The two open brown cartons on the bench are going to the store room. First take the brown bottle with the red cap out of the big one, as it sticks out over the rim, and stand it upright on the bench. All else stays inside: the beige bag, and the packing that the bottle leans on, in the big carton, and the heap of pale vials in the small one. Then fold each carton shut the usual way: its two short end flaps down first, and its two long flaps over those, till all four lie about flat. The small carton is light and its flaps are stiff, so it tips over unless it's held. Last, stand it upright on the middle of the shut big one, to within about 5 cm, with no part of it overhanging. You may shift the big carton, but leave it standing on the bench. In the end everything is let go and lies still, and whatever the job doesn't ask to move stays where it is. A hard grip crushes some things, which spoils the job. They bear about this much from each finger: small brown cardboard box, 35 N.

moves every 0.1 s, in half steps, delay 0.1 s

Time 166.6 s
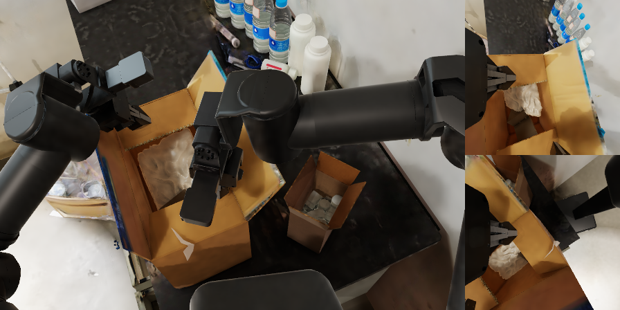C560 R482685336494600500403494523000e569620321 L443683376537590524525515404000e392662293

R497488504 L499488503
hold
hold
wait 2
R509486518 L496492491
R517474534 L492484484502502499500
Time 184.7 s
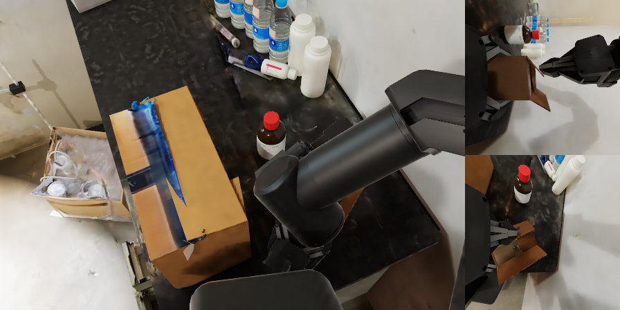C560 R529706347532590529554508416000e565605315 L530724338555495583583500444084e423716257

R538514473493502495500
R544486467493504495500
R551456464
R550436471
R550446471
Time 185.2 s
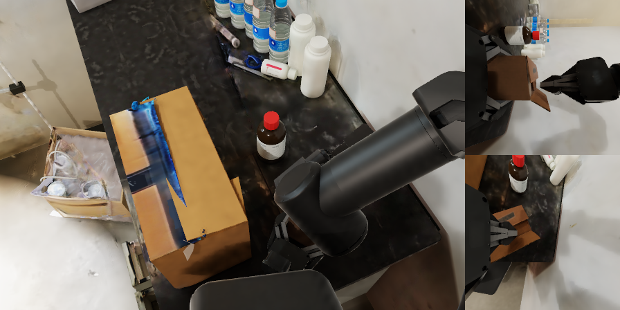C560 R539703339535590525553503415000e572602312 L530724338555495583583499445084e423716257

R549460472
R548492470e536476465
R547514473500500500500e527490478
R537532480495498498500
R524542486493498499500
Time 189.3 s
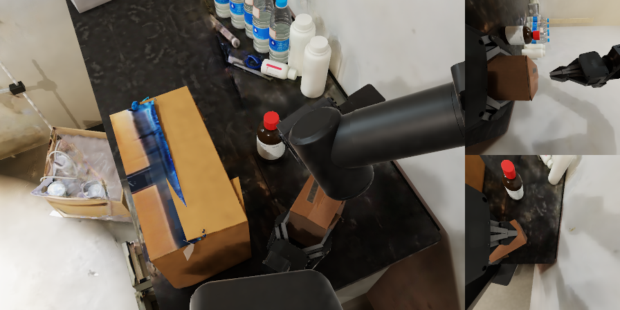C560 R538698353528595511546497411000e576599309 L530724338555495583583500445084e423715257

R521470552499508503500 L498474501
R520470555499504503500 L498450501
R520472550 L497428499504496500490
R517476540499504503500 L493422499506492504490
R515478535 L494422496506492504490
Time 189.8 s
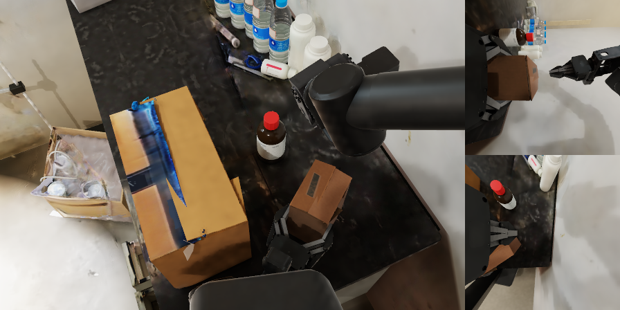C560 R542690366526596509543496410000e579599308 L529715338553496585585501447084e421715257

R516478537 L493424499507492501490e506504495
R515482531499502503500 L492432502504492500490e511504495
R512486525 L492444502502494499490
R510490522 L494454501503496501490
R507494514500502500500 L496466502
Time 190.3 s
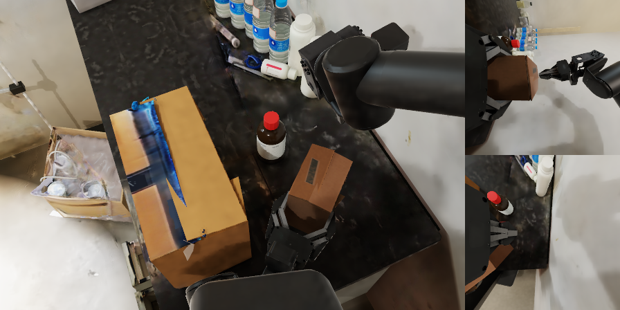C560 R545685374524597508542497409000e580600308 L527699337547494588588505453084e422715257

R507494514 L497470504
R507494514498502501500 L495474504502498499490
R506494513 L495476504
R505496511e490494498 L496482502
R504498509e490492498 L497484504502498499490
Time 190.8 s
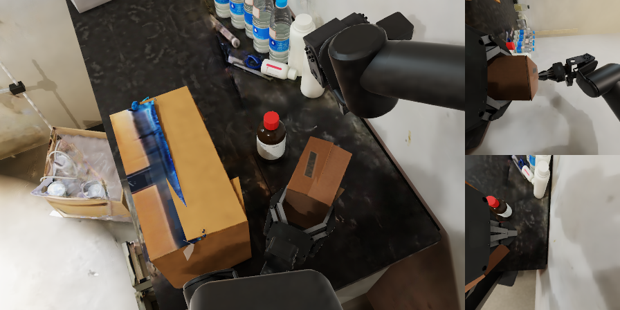C560 R546683377524597507541496409000e580600309 L526694338546494589589505454084e422715259

R504494509 L497486504e507502497
R504494509501502502500 L499486503
R503496507 L498488501
R503496507 L498488501501498502490
R502498504 L500492500
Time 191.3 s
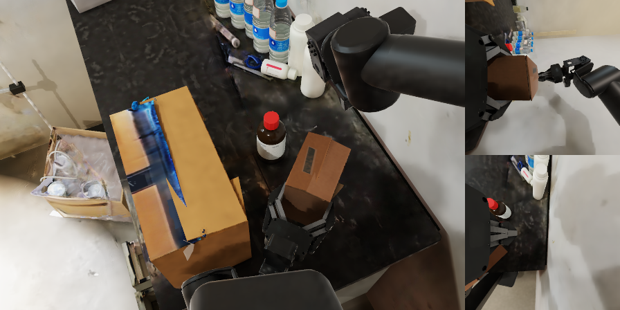C560 R547681379523597507541497409000e578600308 L525691338545493589589506455084e423715259

L500494500
L500496500
L500496500
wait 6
L491476504
L480454510
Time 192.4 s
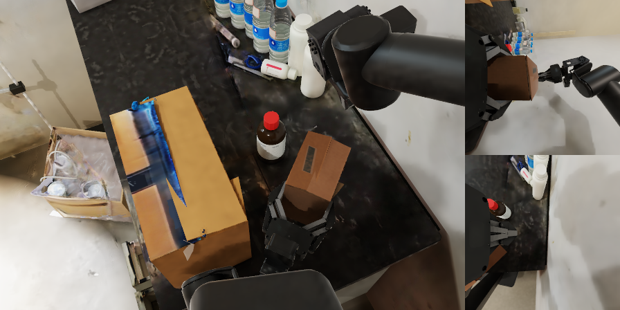C560 R547681379523597507540497409000e578600309 L525690338545494589589506456084e423715260

L464420517
L455404522
L443396525
L437400526e502494523
L434422525503498496490e497494512
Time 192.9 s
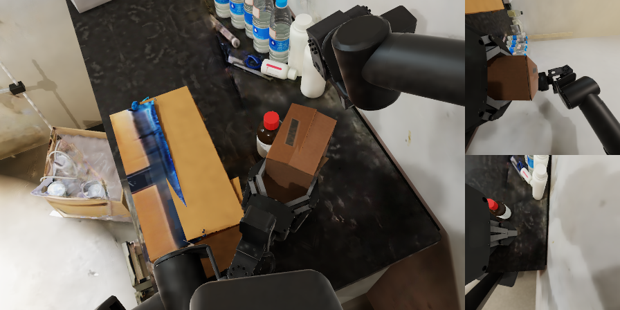C560 R547681379523597507540497409000e578600309 L515670343545495589589506455084e422713265

L437440522
L436460520499500498490
L434466519
L429476519499496498490
L430488516
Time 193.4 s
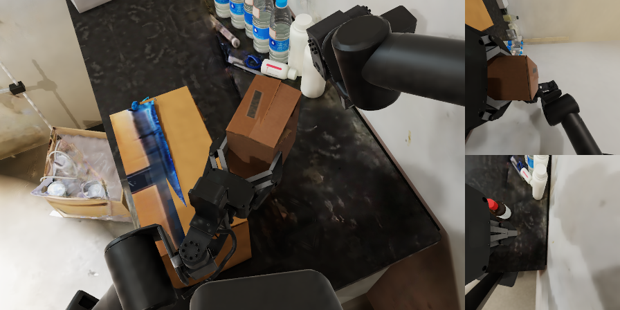C560 R547681379523597507540497409000e578600309 L500657347546493589589504455084e418711266

L429494514496498497490
L427498514
L425500510496498497490e443482456
L426502507
L424506504
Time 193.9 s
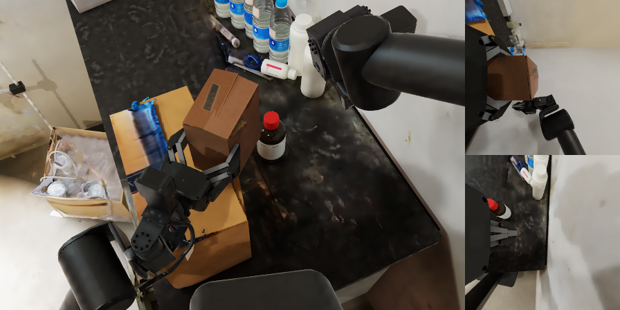C560 R547681379523597507540497409000e578600309 L482656350545495589589501455084e407708258

L423514502499500498490
L434516501
L435522503
L441522502
L448522503
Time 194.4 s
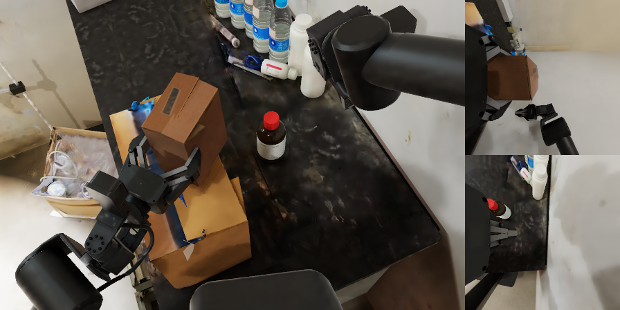C560 R547681379523597507540497409000e578600309 L466658350546494588589501454084e397703243

L459518502
L465514501
L476510501
L483514502
L489516501e492490484
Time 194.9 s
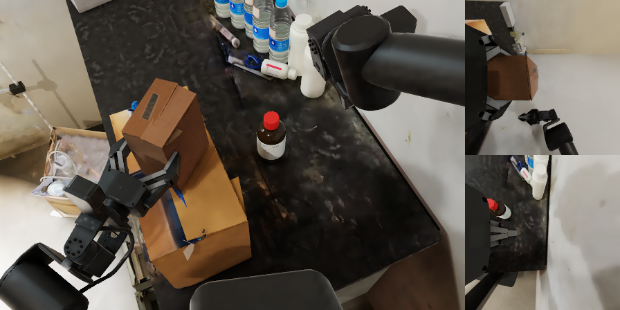C560 R547681379523597507540497409000e578600309 L458661350546494589589501454084e396701235

L489518501e490488485
L492518502
L492516502
L493514499
L493514499
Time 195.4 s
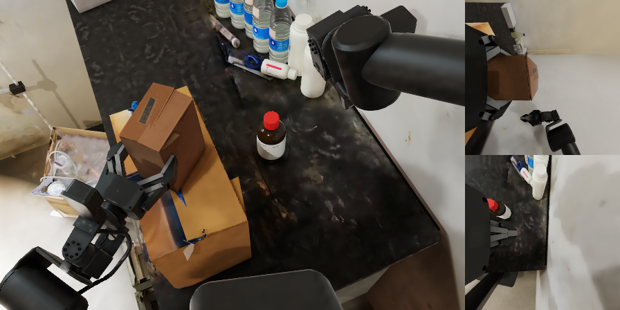C560 R547681379523597507540497409000e578600309 L456664350546494589589501454084e395700232

L494510501
L495508503
L496506502
L496506502
L496506502
L496506502
L498504501
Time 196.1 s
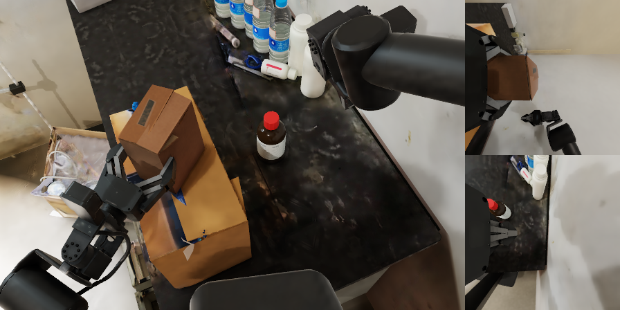C560 R547681379523597507540497409000e578600309 L456665350546494589589501454084e395700230

hold
hold
L500502500497500499521
L500502500497500499521
L500500500500500500517
L500498500500500500505
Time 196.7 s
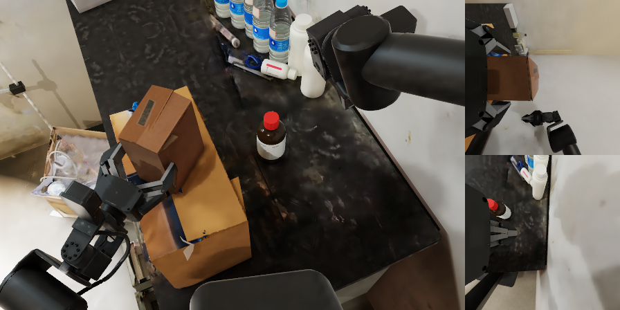C560 R547681379523597507540497409000e578600309 L455665350545495589589500455101e395700230

hold
hold
hold
L491486482
L483474464
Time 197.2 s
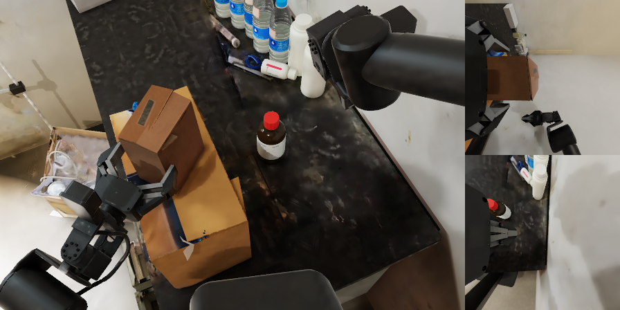C560 R547681379523597507540497409000e578600309 L455665349545495589589499455104e395699229

L477468453
L474468451
L474468451
L474472455
L483484475
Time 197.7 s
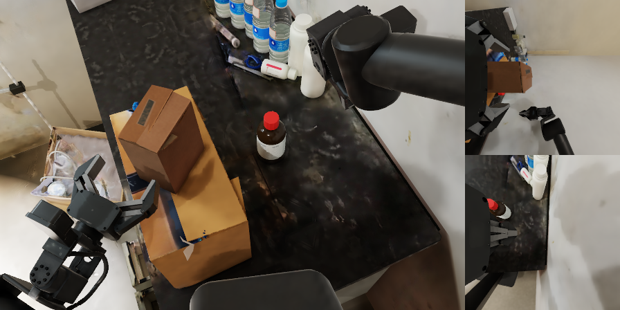C560 R547681379523597507540497409000e578600309 L449656338546495589589499454104e395696219

L492496493e497490486
L502502499e495492494
hold
hold
hold
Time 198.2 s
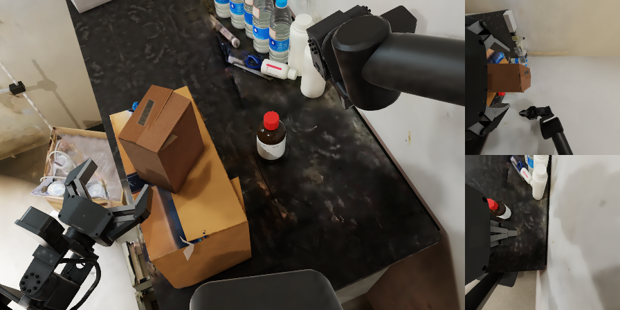C560 R547681379523597507540497409000e578600309 L448655336545495589589500455104e395695216

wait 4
R500500500500500500540
R500500500500500500540
R500500500500500500540
R500500500500500500540
R500500500500500500540
R500500500500500500540
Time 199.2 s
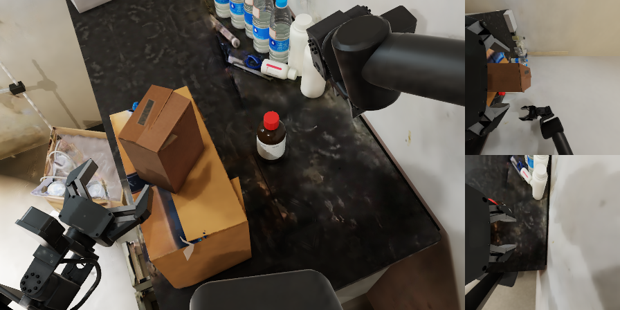C560 R547681379523597507540497409062e578600309 L448655336545495589589500455104e395694216

R500500500500500500534
R500500500500500500520
R500500500500500500508
hold
hold
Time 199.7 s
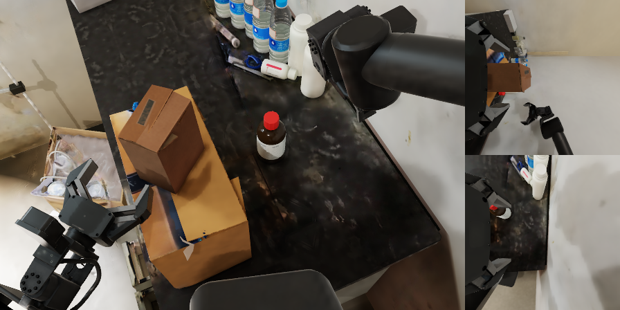C560 R547681379523597507540497409104e578600309 L448655336545495589589500455104e395694216

hold
hold
hold
hold
hold
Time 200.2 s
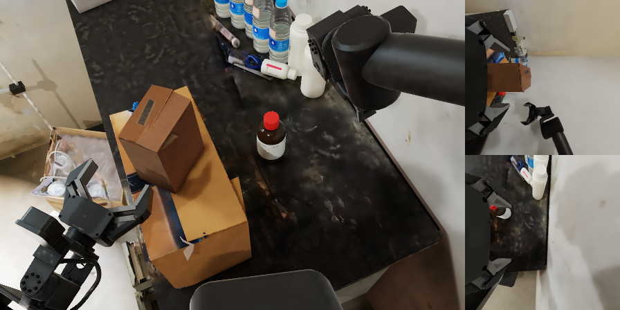C560 R547681379523597507540497409104e578600309 L448655336545495589589500455104e395694216

hold
hold
hold
hold
hold
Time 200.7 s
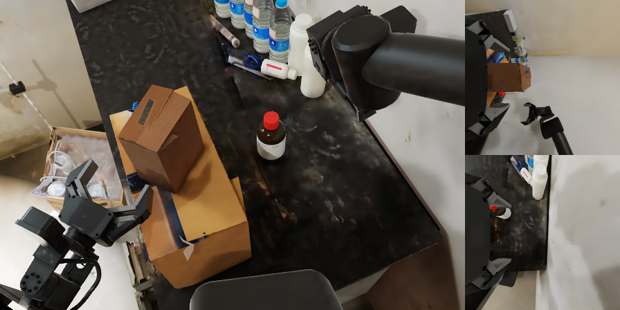C560 R547681379523597507540497409104e578600309 L448655336545495589589500455104e395694216

done
